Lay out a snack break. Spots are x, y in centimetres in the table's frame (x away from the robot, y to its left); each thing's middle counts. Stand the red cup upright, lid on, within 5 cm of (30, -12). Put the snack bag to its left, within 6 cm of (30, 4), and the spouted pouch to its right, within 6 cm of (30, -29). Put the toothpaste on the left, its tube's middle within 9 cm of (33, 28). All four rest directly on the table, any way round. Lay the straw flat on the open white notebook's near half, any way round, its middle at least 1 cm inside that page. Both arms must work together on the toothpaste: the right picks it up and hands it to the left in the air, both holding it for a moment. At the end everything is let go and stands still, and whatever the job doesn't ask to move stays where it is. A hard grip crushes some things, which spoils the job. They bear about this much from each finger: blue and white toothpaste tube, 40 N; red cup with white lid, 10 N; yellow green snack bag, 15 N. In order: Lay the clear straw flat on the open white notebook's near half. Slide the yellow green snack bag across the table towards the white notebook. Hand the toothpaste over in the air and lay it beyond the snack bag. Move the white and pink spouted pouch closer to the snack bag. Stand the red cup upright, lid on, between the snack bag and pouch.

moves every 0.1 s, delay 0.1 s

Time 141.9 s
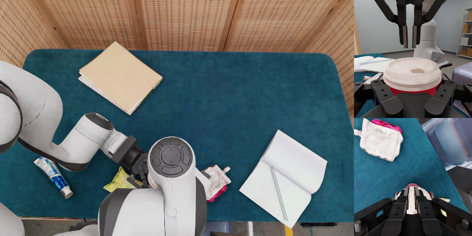C567 R496673271498600499444498417014e521574160 L490687273582503443443499418074e417571279

R544480498501499497540e508518479 L507504503
R550486508501499497540e497509493 L507506504503498501500
R552491514500499497540 L506507504503498501500
R551495517499500496540 L505509505503498501500
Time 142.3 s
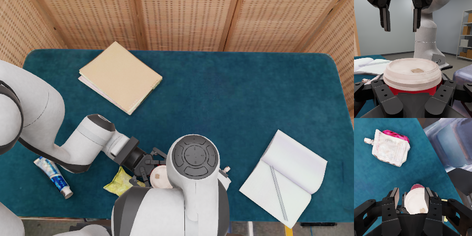C567 R505666273497600502445500417048e522578155 L492686271582502443443498418074e418571279

R550498520498500497533 L503510506504498501500
R549499521497500497524 L502512507504498502500
R547500522497500497515 L501513507504498502500
R545500525497499498507 L500514508504498502500
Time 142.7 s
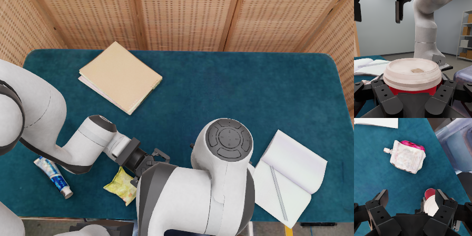C567 R520664280499600502444501417085e516576161 L493686271582502443443498418074e418571279

R543499527498499498500 L500514508504498501500
R540499527497499499500 L500514509503498501500
R529501519497499499500 L500514509503498501500
R525502517497499499500 L499515509503498501500
